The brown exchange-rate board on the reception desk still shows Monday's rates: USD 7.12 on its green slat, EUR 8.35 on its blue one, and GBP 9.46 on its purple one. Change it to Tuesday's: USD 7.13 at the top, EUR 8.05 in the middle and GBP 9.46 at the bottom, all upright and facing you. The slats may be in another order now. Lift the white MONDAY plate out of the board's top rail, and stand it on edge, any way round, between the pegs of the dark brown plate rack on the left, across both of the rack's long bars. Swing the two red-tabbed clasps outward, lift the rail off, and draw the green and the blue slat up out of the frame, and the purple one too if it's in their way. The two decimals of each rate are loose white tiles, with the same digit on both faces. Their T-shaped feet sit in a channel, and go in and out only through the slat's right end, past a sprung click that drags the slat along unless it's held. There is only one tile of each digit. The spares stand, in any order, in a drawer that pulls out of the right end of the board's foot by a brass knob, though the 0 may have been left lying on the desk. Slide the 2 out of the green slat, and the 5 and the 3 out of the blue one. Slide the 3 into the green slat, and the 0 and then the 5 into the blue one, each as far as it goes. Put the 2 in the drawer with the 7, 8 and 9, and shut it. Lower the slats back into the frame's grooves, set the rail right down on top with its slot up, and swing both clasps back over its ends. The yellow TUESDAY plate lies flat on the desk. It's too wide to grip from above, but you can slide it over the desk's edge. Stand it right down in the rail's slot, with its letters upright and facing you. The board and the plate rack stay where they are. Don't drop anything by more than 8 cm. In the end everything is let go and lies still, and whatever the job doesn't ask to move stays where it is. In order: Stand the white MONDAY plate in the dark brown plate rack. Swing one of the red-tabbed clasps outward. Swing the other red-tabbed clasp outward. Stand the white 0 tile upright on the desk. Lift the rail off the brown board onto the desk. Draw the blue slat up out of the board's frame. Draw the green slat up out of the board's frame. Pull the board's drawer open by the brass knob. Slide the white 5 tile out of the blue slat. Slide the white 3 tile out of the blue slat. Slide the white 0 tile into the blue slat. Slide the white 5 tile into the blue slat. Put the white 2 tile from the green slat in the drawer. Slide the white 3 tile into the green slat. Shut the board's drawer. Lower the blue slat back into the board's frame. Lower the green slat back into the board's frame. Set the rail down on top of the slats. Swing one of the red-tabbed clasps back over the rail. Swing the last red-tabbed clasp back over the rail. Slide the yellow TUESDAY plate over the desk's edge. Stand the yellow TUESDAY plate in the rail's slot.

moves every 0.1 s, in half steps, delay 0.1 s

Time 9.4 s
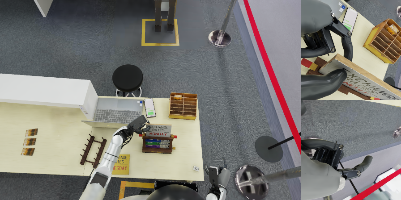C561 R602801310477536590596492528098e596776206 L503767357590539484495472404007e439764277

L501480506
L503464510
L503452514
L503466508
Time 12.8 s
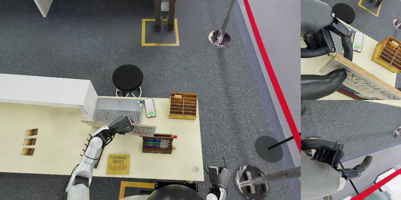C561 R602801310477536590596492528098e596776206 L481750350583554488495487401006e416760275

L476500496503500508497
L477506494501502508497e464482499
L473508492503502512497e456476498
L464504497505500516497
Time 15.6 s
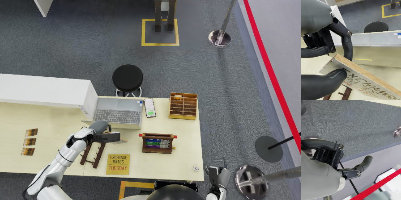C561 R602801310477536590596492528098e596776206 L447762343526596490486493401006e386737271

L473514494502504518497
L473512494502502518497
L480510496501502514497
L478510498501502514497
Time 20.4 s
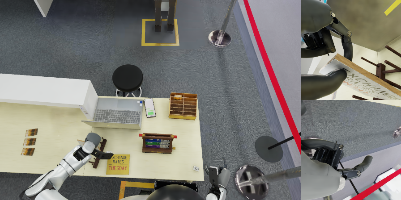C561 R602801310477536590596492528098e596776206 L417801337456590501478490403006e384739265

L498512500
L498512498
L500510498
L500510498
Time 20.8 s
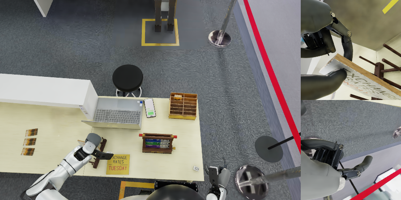C561 R602801310477536590596492528098e596776206 L417803337456590501478490403006e384739265

L500510500
L498512500
L500512500
L500510498
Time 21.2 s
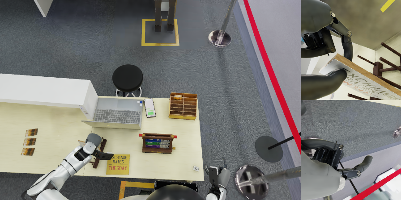C561 R602801310477536590596492528098e596776206 L417805337456590501478490403006e385740266

L500508498
L498506498500500500515
L498504498500500500515
L498504498500500502509
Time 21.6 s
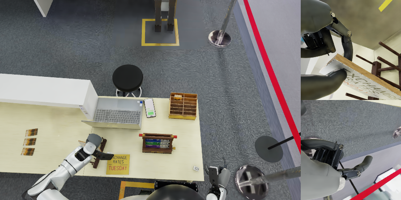C561 R602801310477536590596492528098e596776206 L418806337456590501477490403010e385740266

L498504498
hold
hold
hold
L500500500500500500520
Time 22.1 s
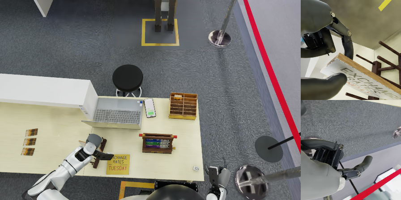C561 R602801310477536590596492528098e596776206 L417806337456590501477490403014e385741265

L500500500500500500520
L500500500500500500510
hold
hold
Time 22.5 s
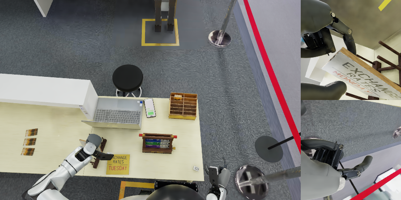C561 R602801310477536590596492528098e596776206 L417806337456590501477490403031e385741265

hold
L500500500500500500521
L500500500500500500521
L500500500500500500510
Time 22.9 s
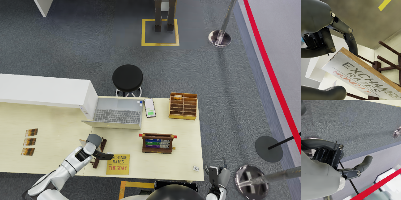C561 R602801310477536590596492528098e596776206 L417806337456590501477490403041e385741265

hold
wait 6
R491496507498494498491 L504492500
R481494512494488497491 L508482501
R477490516493486495500e484502501 L512476503
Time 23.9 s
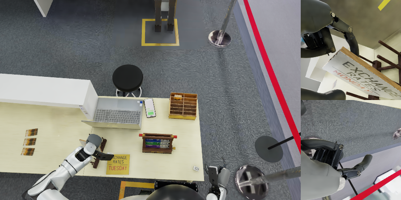C561 R600800311474538589595492530092e596776206 L418805336455589500478489403049e385741265

R475490516495488494500e472504503 L510474503
R481492514496492496500 L510476503
R481492514495488494490 L512478505502500498500
R477490516495486494490e488504505 L517478507501500494500
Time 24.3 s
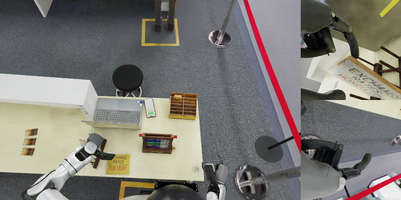C561 R596799314469542585592491538090e594776207 L420802336455589500477489403049e385740266

R477490516493488495500e483504508 L518480504501500494500
R479488516496490496500 L520480504503500494500
R481490516496488496500 L520482504501500494500
R481492514496488496490 L523486506501502490494
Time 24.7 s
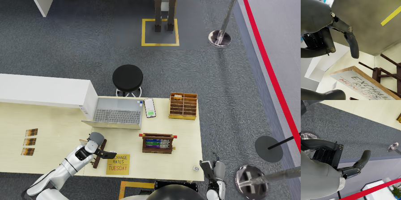C561 R591798317462548579587489548080e594777209 L424798337459591501477491403049e385740266

R481490514495488494490 L527488508503502488494
R479492514495488494500 L531490507503500486500e510516497
R479490514495490494500 L533492507503500484500e512518497
R479492514495490494500 L534500501501502486500
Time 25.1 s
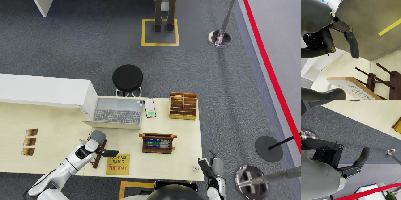C561 R587796320457552574582488556070e597777211 L428795339467594503477495403048e386741266

R483492512498490496500 L528496503501502488500
R483492512496490496490 L527492506501500486493
R481492514496488496490 L527492508501500486493
R481490516496488496500 L529494505503500486500
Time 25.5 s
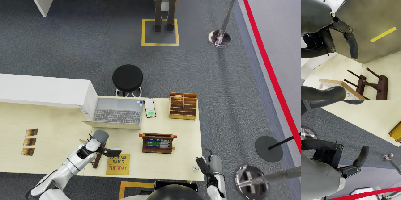C561 R583795322453556568577488562062e599778214 L434795339476597503476497403042e387743267

R481490514495490494500 L531494507503500486500
R479490514495488494500 L531494505501500486500
R483492512498490496500 L527494506501500486500
R485490513498490496491 L527494506503502486494
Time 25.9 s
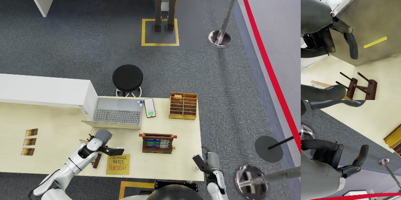C561 R579794325450560562571488569060e601778218 L440793340485599504476500403040e389745267

R479492514496488496491 L527494506503502486494
R479490516496490496500 L529492505501500486500
R479492514495490494500 L529492505501500486500
R481490514495488494500 L531492507503500486500
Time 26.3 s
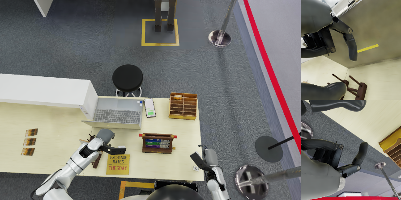C561 R574793328447564556566489575051e602779222 L445792341495600505475504403035e391747267

R483490512496490496500 L527494506501500488500
R483490514498490496490e494504521 L527494506501500486493
R481492514496488496490e492504523 L529492507503500486493
R481490516496490496500 L529494505503500486500
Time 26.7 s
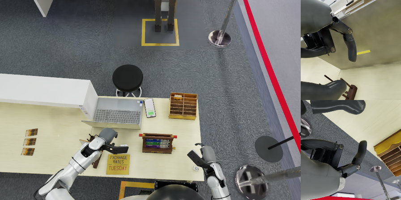C561 R570792330445568549558490580043e603779226 L450791343504600506476507403029e393749268

R481490516496490496500 L531492505501500484500
R479492514496490496500 L529492507501500486500
R485494513496492496500 L527494506503502488500
R483494512496490496490 L527492506503502486494
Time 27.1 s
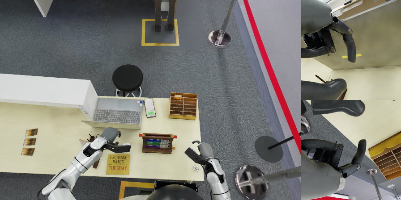C561 R567790333444571542552491585041e603779232 L456790344513599507477510403027e395751268

R481492514495488494490 L527492508501500486494
R481492516495488494500e485502530 L529492507501500486500
R481492516495490494500e480502528 L531492507503500486500
R479490516496490498500 L531490507503500486500
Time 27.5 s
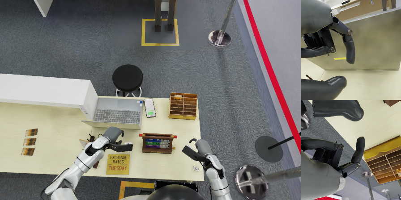C561 R563789335443575535545493589031e602779237 L461789345521597508477513404022e398753269

R483492514496490496500 L527492506501500486500
R483492512496490496491 L527492506501500486493
R481492514496490496491 L527494506501500486493
R479492516496490496500e481498532 L529492505503500486500
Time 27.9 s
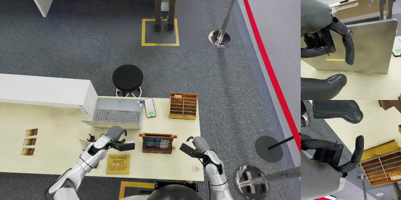C561 R559788337443577527538495592024e601779244 L467787346531595509479516404016e401755270

R477490514496490496500e479498532 L529492507503500486500
R477488516496490496500 L531492507501502484500
R483492514496490496500 L527492506501500486500
R483492514496490496490 L527490508503500488495
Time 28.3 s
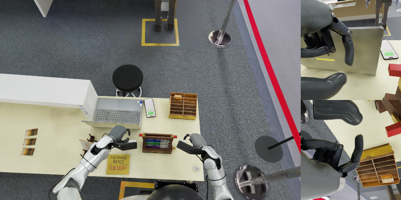C561 R555787340444580520530498595022e598778250 L472786347540591509480519404014e405758270

R481492514496490496490 L529490507503500486495
R477490514496488496500e481492532 L529492507503500486500
R477492514496488496500e479492532 L529490507503500486500
R479490516496490496500 L529490507501500484500
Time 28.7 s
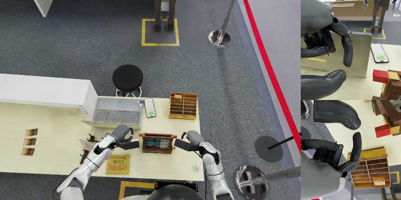C561 R551786342445583512522501597012e596776256 L478785348548587511482522404008e409759271

R483490514496492496500 L527490506501500486500
R483492512498492496495 L525492506503500488500
R483494512498490496495 L523492506503500488500
R485494509496490498500 L521494506501500490500
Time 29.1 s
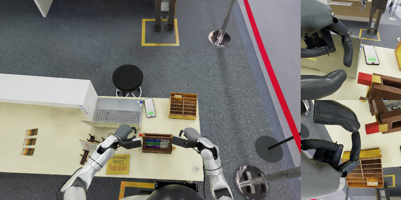C561 R547784345447584506516503599004e595774262 L483784349556582512484525404008e412761271

R487494509496494498505 L519492506501500490500
R487496509498494498505 L519492506501500490500
R487496507498494498505 L516492505501500492500
R491496507498494496500 L514492505501500492500
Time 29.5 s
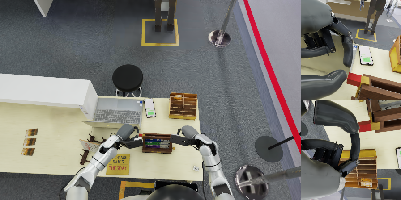C561 R545784347448585501511505599002e594772266 L486784350561578512485526404008e415762272

R490496505498494498500 L512492505501500494500
R490496505 L511494505501500494500
R490498505498496498500 L511492505501500494500
R492498503 L506494503
